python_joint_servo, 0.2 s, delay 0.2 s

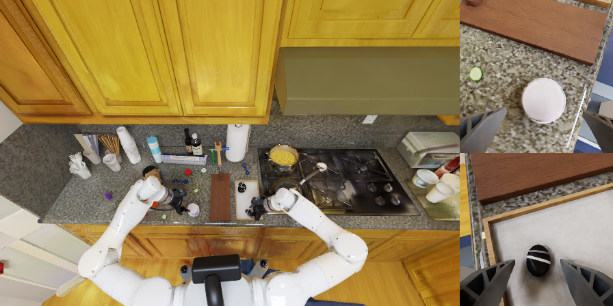R joints 16 -20 -29 -103 56 25 42, 438 -174 26, 23 54 -81, 92 -39 0, 46. L joints 17 -27 -27 -95 -20 47 -78, 461 182 97, 13 -45 -88, -96 -29 1, 77. Camera -87 -37 1111, 67 -4 -74, -6 -100 -1
right.servo_j([0.279, -0.341, -0.506, -1.805, 0.985, 0.441, 0.730])
right.gripper.move(0.046)
left.servo_j([0.290, -0.479, -0.478, -1.654, -0.356, 0.826, -1.355])
left.gripper.move(0.077)

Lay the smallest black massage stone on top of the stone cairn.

right.servo_j([0.257, -0.364, -0.509, -1.794, 0.995, 0.429, 0.705])
right.gripper.move(0.041)
left.gripper.move(0.078)
